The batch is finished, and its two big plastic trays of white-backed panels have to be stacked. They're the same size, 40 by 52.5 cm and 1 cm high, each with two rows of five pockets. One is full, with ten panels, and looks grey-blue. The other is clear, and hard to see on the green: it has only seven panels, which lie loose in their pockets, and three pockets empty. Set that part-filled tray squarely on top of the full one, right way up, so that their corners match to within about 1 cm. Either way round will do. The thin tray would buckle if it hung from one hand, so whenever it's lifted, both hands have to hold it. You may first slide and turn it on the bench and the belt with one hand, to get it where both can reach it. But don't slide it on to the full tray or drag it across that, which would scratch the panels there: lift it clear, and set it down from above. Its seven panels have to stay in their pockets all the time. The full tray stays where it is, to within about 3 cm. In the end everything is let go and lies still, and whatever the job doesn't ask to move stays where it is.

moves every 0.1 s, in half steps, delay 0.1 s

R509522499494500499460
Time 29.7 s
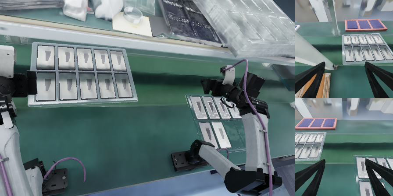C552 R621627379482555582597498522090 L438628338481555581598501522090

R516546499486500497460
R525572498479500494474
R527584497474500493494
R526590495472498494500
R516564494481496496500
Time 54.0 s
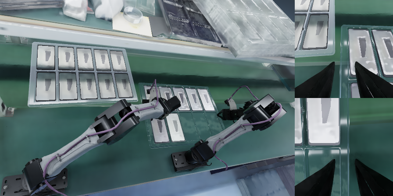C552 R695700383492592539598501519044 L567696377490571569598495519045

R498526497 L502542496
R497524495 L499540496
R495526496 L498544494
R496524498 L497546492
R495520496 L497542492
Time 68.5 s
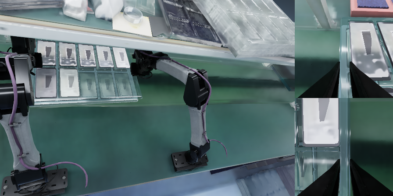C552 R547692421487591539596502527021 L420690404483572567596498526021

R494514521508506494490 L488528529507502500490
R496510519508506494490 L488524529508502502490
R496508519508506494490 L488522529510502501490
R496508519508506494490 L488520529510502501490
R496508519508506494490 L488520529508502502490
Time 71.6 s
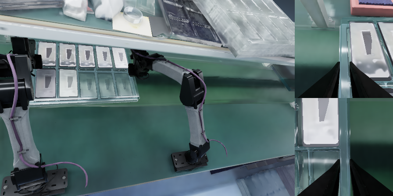C552 R545696423491591541597499524021 L419698409486570570597496524021

R491528511 L492514503
R491524511 L492508503
R494526509 L494508502
R493528507 L494512502499498498490
R493530507498496504490 L496514501
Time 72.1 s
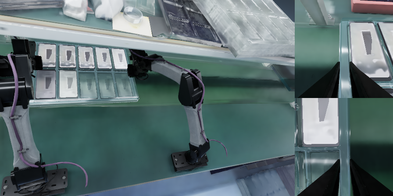C552 R545698424491591541597498524021 L418699410485570570597496524021

R494532506 L494516499
R493528504 L497514495
R495528503 L497514495
R495526503 L498514494
R495526503 L498514494
R495526503 L497514492
R495526503 L497514492
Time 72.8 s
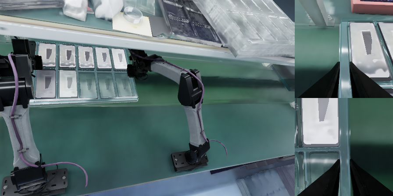C552 R544699425491590542597499524021 L418700410485570570597496524021

R497524502 L498512494
R497518499 L500512493
R499512498 L503512493497498495490
R501508497 L504512492498498494490
R502506496 L506510494498498494490
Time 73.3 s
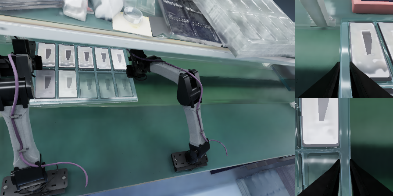C552 R544701425489590541597500525021 L417700410484569570597498525021

R502504496 L506510494498498494490
R502504496 L506510494498498494490
R502504496 L506510494498500494490
R501504497 L506510494497500495490
R502504496 L506510494497500495490
R502504496 L506510494497500495490
R502504496 L506510494497500495490
R501504497 L506510494497500495490
R502504496 L506510494497500495490
R503504498 L506510494
R503504498 L506510494
R502504496 L506510494
R502504496 L506510494
R503504498 L504510495
R503504498499500498514 L504510495497500495514
R502504496499500498507 L504508495497500495506
R503504498499500498505 L504508495498500497505
R499506491 L503504498
R498506487 L500500500497502509500
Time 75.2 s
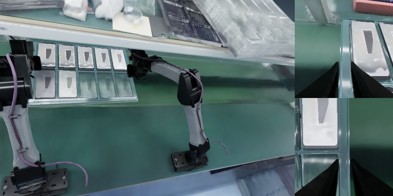C552 R544701427488590541597502526028 L417701410487570570596492526027

R499506488 L500500500497502509500
R501506490 L500500500498502508500
R499482496502502499500 L498478504502502511500
R497460499504502502500 L497456507507500510500
R495432503508502504500 L495428511512500511500
R492406506513502508500 L494400516516500513500
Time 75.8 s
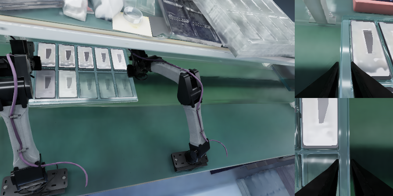C552 R544701426488590541597501526027 L417701410486570570596494526027

R496378491513502508507 L500372500518500512508
R500354478514502510507 L501348487519500511508
R504368463509502506540 L505356475516500509540
R506402455504500502537 L498378475513500508536
R509444456499500498519 L494412473507498507518
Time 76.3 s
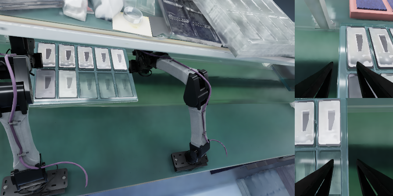C552 R545684423486588545597503526070 L420687405486569571597494525070

R512470456495502496500 L494440473503498505500
R511474466 L490446478503498505500
R508464473500502500520 L488440486507498507520
R504452478501502502520 L484432491510498508520
R501448480502502503511 L486428493513498508510
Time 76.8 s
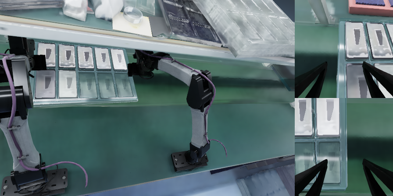C552 R548686417490591540597499526089 L423688399488574566597494525089

R501452480 L484430494513498508500
R500454478502502503500 L486432493513498508500
R501456483 L482434498513498508500
R498458489 L481434503513498508500
R496458493505502504500 L479434509516498509500
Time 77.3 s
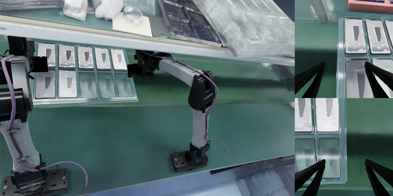C552 R548685414491592538597499526089 L424688396489576564597493524089

R497458495506502506500 L478432510517496511500
R495458496506500506500 L477430513517496511500
R493456497506500506500 L477430513517496511500
R494460499506500506500 L477436513517496511500
R494474499 L479456512513496508500
